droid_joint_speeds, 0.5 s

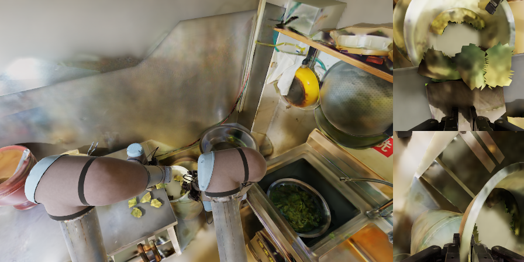R joints 102 -40 119 -185 -68 39, 501 116 -104, 17 41 -90, 35 83 44, 14. L joints 88 -66 122 -147 -90 -111, 498 344 17, 0 1 -100, -94 -34 -1, 18. Camera -50 37 1018, 70 2 -72, 2 -100 -1

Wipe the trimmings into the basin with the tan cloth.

[0.00, 0.00, 0.00, 0.00, 0.00, 0.00, 1.00, -0.10, 0.02, -0.04, 0.02, 0.00, -0.10, 0.80]
